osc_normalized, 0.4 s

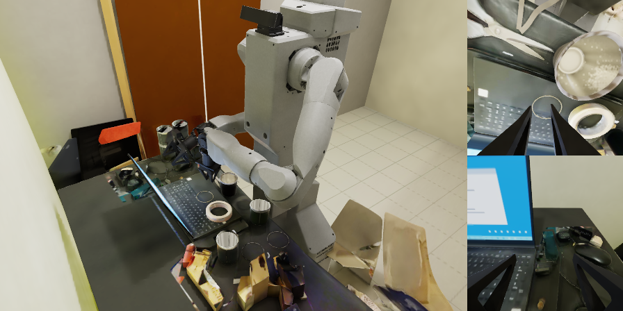R 449 -231 145, 93 4 -36, 3 -100 -1, 89. L 340 -56 95, 0 -1 -100, -34 94 -1, 29. Camera 863 914 970, -46 -69 -56, -83 56 0

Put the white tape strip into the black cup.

[0.000, 0.000, 0.000, 0.000, 0.000, 0.000, -0.99, -0.279, -0.235, -0.056, 0.005, 0.003, -0.293, 0.20]
